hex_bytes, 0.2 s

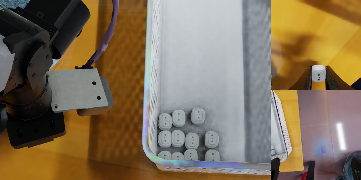R 324 470 162, 12 89 43, 96 0 -26, 90. L -128 728 218, -2 100 -3, 30 -2 -95, 16. Camera 770, 0 94 34, 100 0 0

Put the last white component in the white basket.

80080080080080080000092086A5A780A82250BE3F
